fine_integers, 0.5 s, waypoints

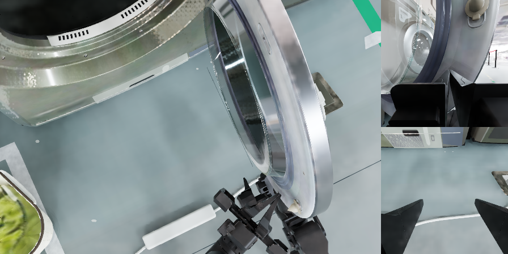R 256 -206 132, 75 0 -66, 1 -100 0, 86. L 180 -155 438, 34 -90 27, -94 -35 2, 0. Camera 165 44 1544, 20 -10 -98, -44 -90 0
25619,-20561,13153,-28580,-98,-13006,8600,18020,-15543,43780,12340,-8327,16030,0

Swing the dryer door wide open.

25626,-20565,13121,-28572,-125,-12928,8600,17370,-31448,44839,12286,-8427,15966,0
